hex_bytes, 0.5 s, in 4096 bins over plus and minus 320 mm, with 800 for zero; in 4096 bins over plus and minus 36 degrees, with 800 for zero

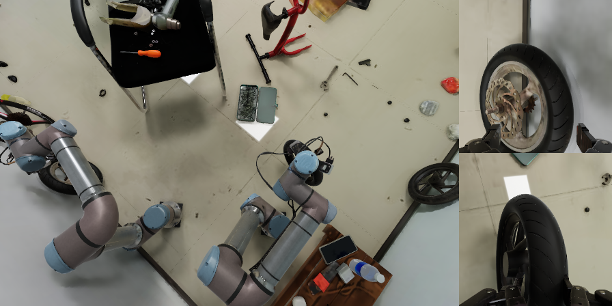R 325 1008 192, 32 92 22, 77 -39 51, 45. L -908 1009 158, -27 91 -30, -60 -41 -69, 88. Camera 1334, -4 98 21, 100 4 0

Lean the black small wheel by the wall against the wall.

5C6AB490A82B651C00CF1800800800800800800000
